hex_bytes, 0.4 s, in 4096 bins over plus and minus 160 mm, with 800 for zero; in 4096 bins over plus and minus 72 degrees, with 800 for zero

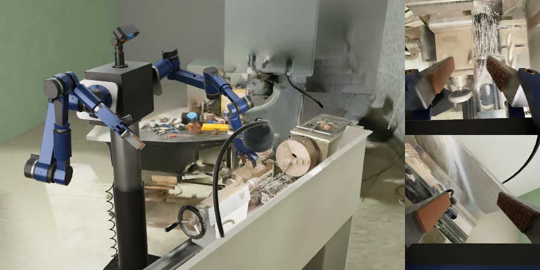R -202 502 1259, 74 62 -25, 1 -38 -93, 75. L 226 801 1798, 30 91 30, 71 0 -71, 54. Camera 750, 0 34 94, 100 0 0

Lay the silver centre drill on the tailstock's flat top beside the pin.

8008008008008008000157E27DA8EA80180281459D
